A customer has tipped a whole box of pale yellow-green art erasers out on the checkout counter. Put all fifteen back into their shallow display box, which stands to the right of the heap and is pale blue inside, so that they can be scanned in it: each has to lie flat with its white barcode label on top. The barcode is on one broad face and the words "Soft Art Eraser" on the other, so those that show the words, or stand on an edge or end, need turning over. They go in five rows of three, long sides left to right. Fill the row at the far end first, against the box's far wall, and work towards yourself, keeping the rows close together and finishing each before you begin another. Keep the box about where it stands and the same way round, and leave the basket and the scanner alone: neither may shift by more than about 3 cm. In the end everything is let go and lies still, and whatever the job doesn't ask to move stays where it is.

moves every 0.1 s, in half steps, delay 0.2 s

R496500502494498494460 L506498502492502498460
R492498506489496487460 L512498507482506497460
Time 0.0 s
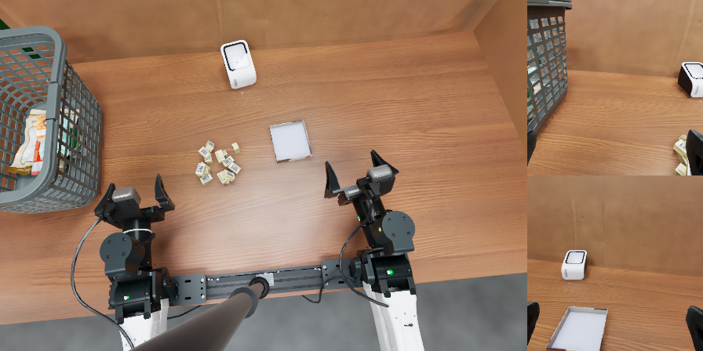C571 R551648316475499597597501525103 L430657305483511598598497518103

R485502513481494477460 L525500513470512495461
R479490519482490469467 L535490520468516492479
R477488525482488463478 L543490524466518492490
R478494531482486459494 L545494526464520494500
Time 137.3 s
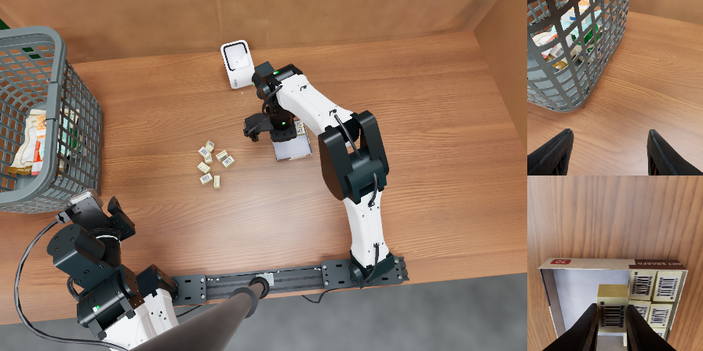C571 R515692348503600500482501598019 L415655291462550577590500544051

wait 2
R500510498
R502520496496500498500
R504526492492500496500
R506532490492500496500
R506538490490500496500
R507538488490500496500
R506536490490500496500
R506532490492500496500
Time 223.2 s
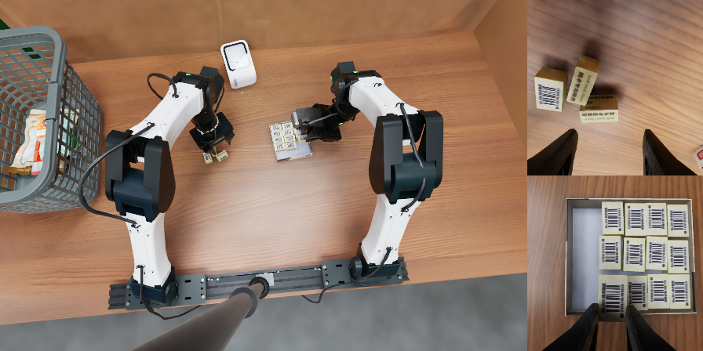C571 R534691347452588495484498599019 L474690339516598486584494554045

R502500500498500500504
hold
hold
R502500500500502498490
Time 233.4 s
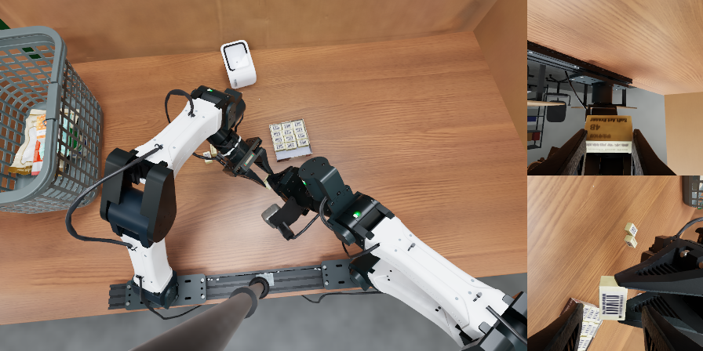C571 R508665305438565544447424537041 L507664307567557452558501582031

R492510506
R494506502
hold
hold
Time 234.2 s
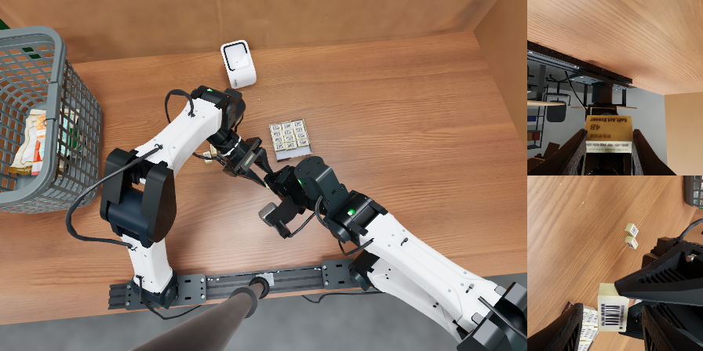C571 R506666306438565544447424537027 L507664307567557452558501582031

R500500500500500500494
R500500500500500500494
R500500500500500500494
R500500500500500500504 L500500500500498500522
L500500500500500500522
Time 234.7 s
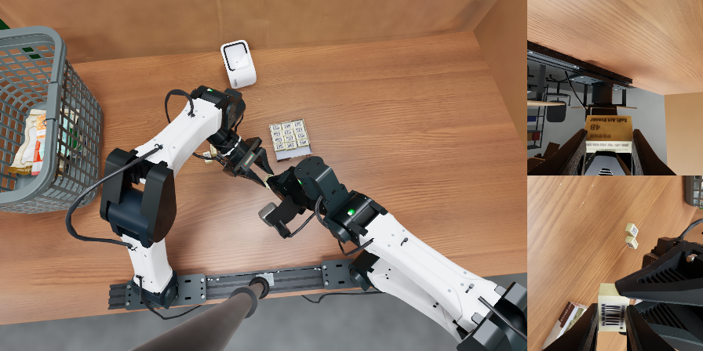C571 R506666306438565544447424537019 L507664307567557452558501582031

L500500500500500500513
hold
hold
hold
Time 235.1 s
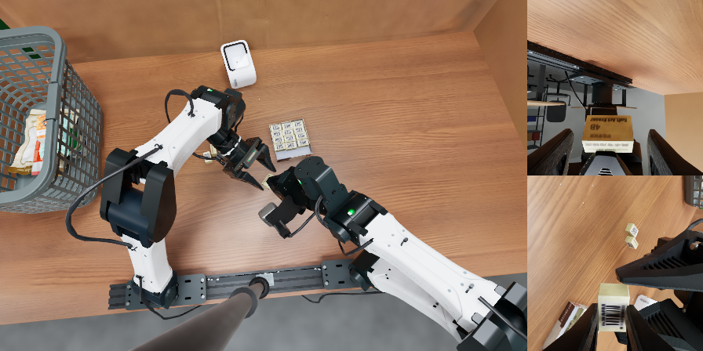C571 R506666306438565544447424537019 L507664307567557452558501582051

R504470506506502506500 L494486510504496498500
R507440514511504511500 L489472521508494496500
R505438514511504511500 L491472520508494496500
R505460514498508502500 L481480523508490504490
R509486514484512493500 L475490523505488514490
R513500529479520489500 L458516530503482524495
R512502543477526489500 L444538535500476532500
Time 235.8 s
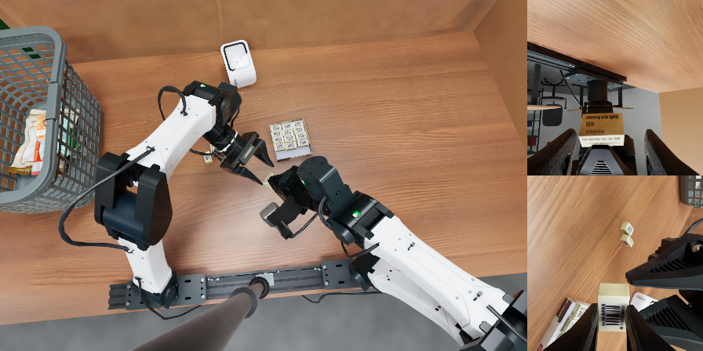C571 R507664305440567543446426541019 L505660310568560457555497584042

R508490544484522495500 L448542529499478528500
R510492549486524495500 L444550529497476530500
R511500553484526493500 L442554537499472530500
R510500549486526493500 L446546533499474528500
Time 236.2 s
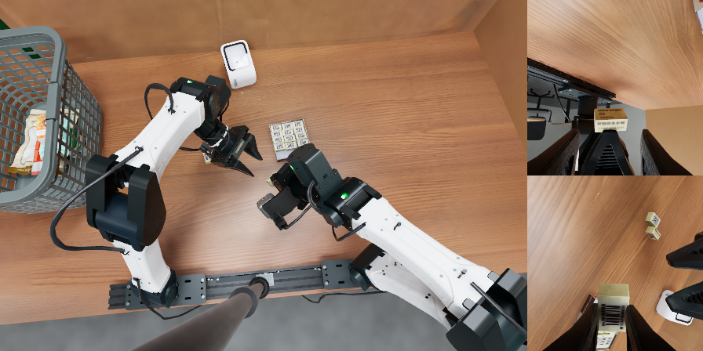C571 R509668309450578538445437555019 L499664316564569466546501589042

R510502549486526493500 L444556529495474528500
R509500551486526495500 L446566529493476530500
R511502555484526493500 L442576531489474529500
R513506557482528491500 L436580537490470532500
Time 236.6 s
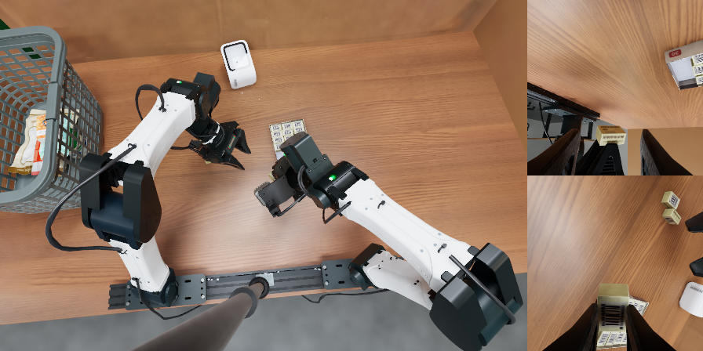C571 R511673315460585535448448568019 L491669323560577477534503594042

R513510561480530491500 L430586541490466534500
R511504555486526493500 L441576527489472529500
R511506557486528491500 L439574527491470530500
R513508559485530489500 L436576533493468530500
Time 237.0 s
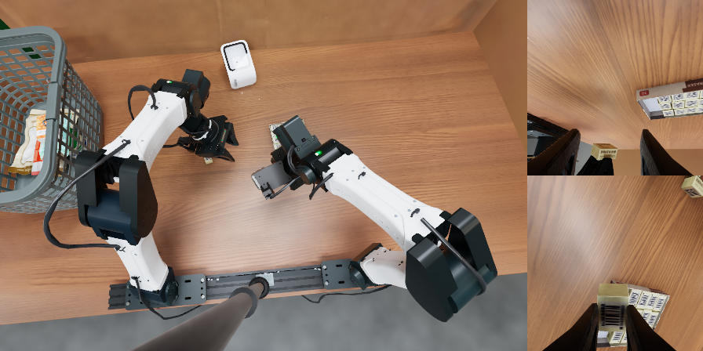C571 R513678321471592528454461580019 L483676331553584487519503598042

R511506557488526491500 L443572525493472528500
R515510557486528491500 L439576525491468528500
R515510557485528489500 L439578527493468528500
R511508555486526491500 L443576521493470526500
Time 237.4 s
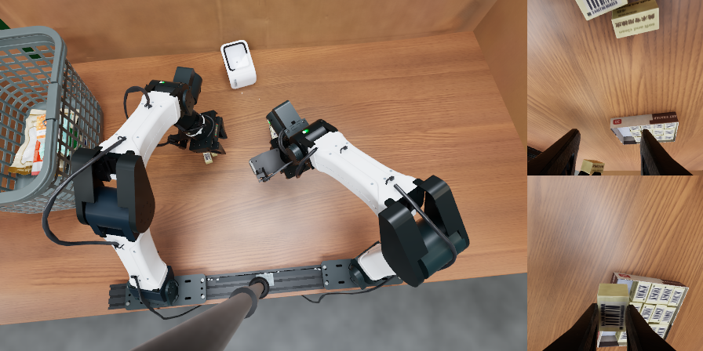C571 R514682327481596521461473588019 L476680339545590498505499600042

R513512553488524491500 L451566510495472524500
R514510549488524491500 L464556504497476522500
R514512549490522492500 L470546501499478520500
R512508541492518494500 L476536499499482518500
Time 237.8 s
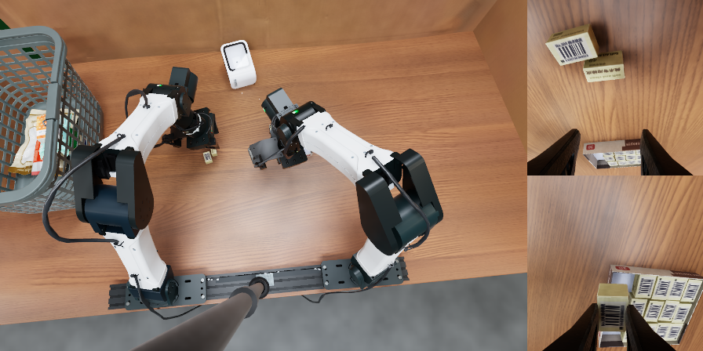C571 R515686333489599512470485594019 L471686344536593508492495600042

R510506533492516494500 L480528493497486514500
R511504529492516494500 L484522491497490512500
R509506526492516494500 L489518489498494510500
R511506525494514492500 L491516490498496508500
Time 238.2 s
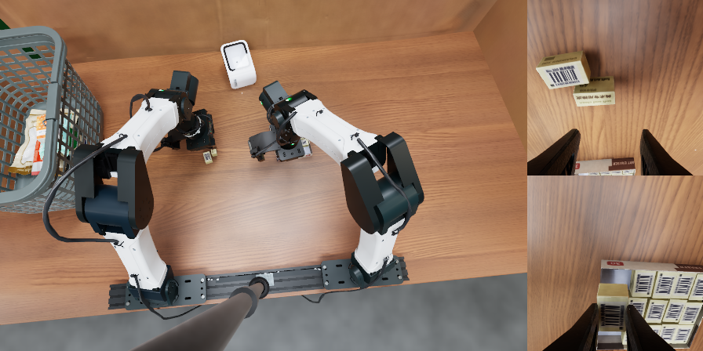C571 R516689336495600506476493597019 L468689346530595511485493599042

R511506523494512494500 L495514490498496506500
R505502518498510496500 L497512490498498506500
R499498516500508498500 L498510492
R501494514 L498506496
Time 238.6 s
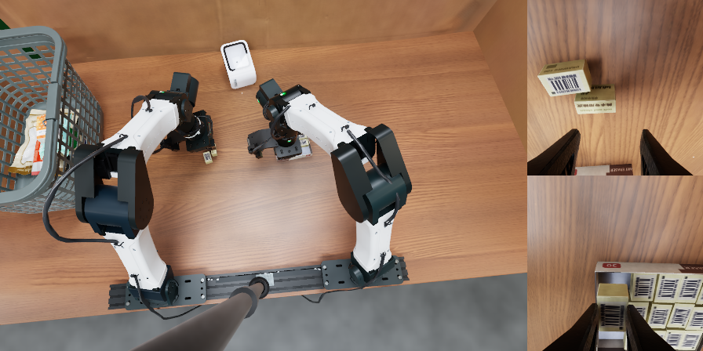C571 R517692337499600502480498598019 L467690345528595511483494598042

R499492514 L498504498
R501492512
R499492512
R499492512
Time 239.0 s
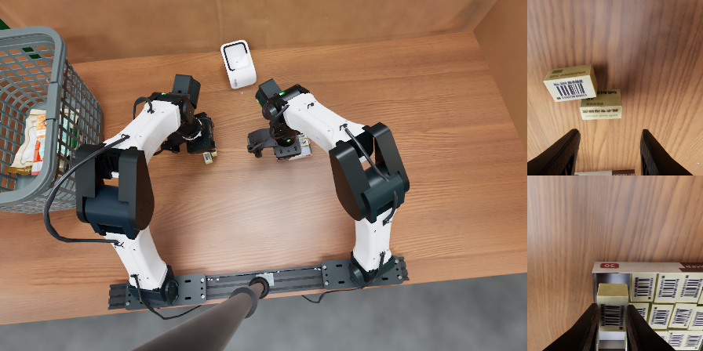C571 R517692337500600502482498598019 L467691344526596511483494598042

R501492512
R500494510
R502498506
R504500504
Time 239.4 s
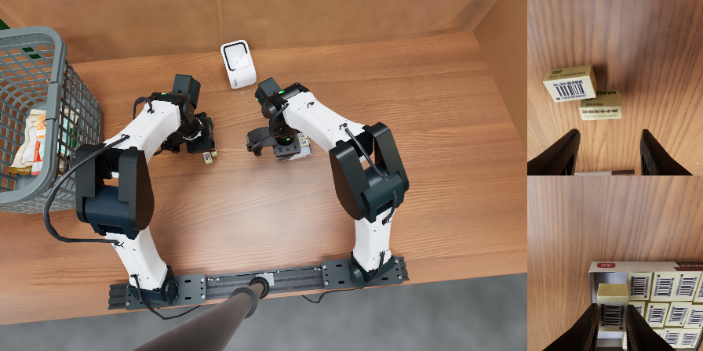C571 R516691338500600503482497598019 L467691345526596511483494598042

R504500502
R504500502
R502500502
hold
hold
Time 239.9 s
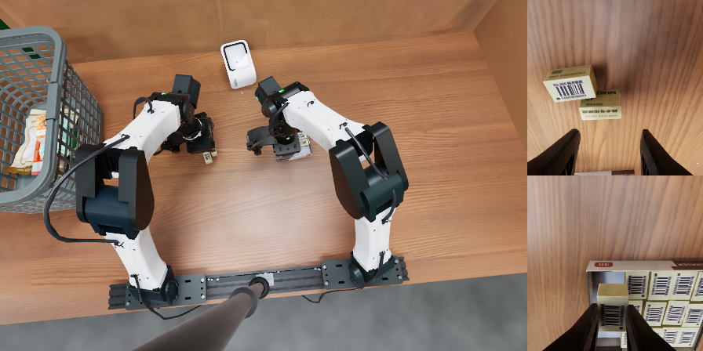C571 R517691338500600503483497598019 L467691345526596511483494598042

hold
R502510498496498498500 L500516496496502500500
R504518494492498496500 L498530494494502502500
R504518492492498496500 L498530494494502502500
R504518492494498496500 L498528492492502502500
R504516494496498498500 L498528492492502502500
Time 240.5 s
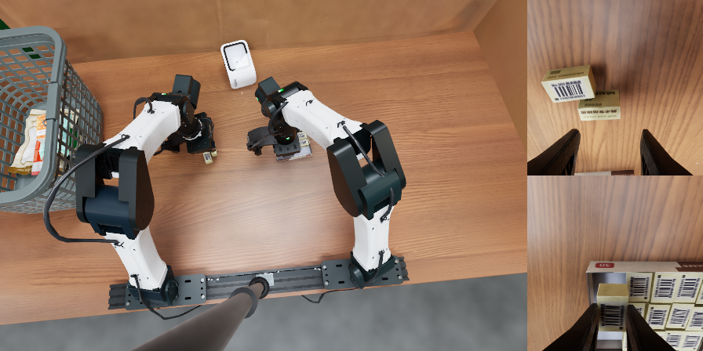C571 R517694338502600499483501599019 L467691345526596511483493598042

R502512496 L498526494492502502500
R502510496 L498526494492502502500
R502506496 L500526494492502502500
R502504496 L500522494494502502500
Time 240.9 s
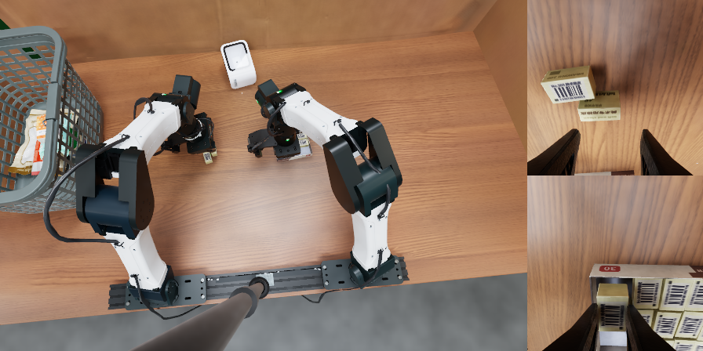C571 R518695337503600498483503598019 L467692345526596511483494598042

R502504496 L500520496496502500500
R502504496 L500518496496502500500
R502504496 L498520494494502500500
R502504496 L498516496
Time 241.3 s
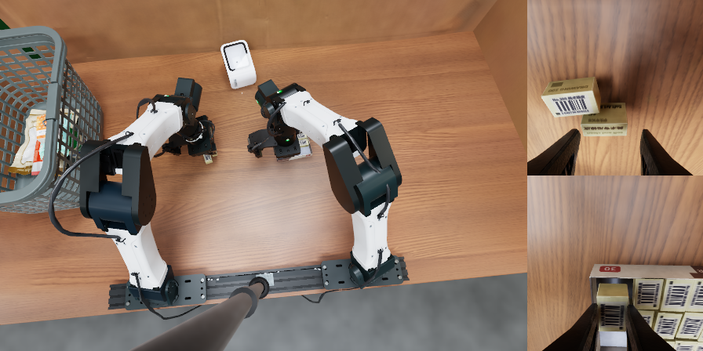C571 R518695337503600498483503599019 L467695344526596507483497599042

R502504494 L498510498
R502504494
R496504498500496500500
R490504500
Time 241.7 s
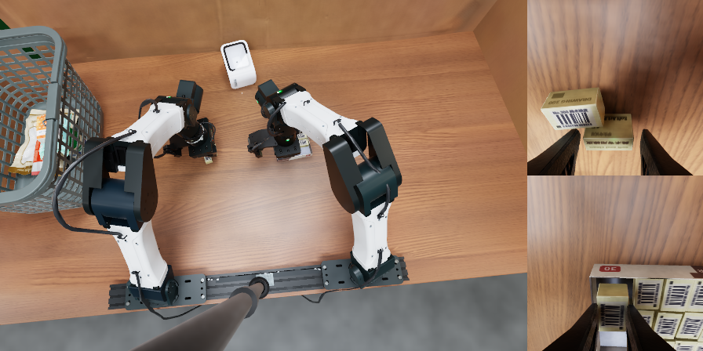C571 R518695337503600498483503598019 L467697343526597505484499599042

R486504501504496502500
R486502503
R488498501
R492498496
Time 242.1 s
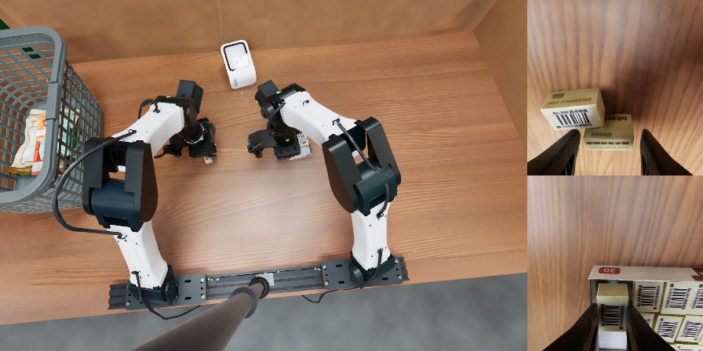C571 R517696338502600499482502598019 L467697343525597505484499599042

R492498496500498500490
R492498498
R492498498502498500504
R494498498
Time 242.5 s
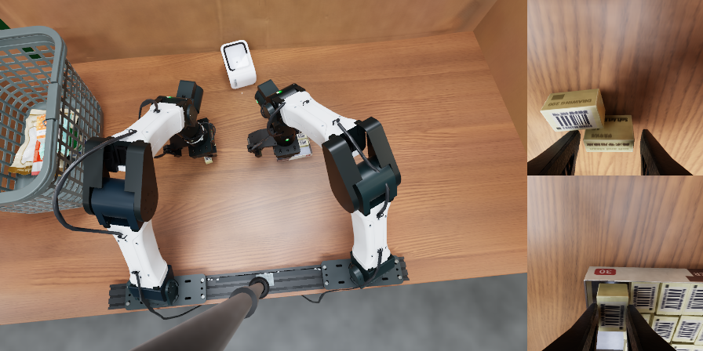C571 R517696338502600499482502598019 L467697343525597505484499599042

R494498498
R494498498500498500490
R496498498
R498498500500500500504
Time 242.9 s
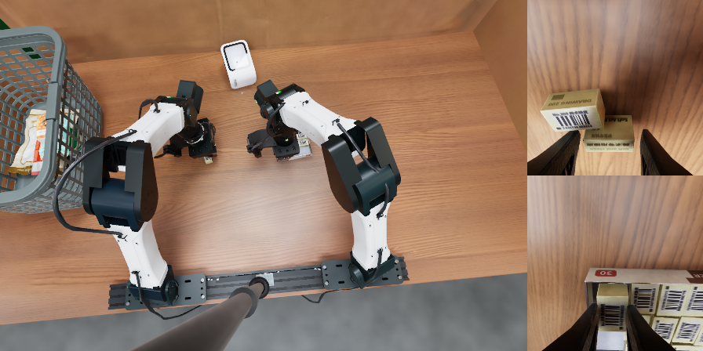C571 R517696338502600499481502598019 L467697343525597505484499599042

hold
hold
R500498500500500500514 L502500500500500500482
R500498500500500500508 L502500500500500500482
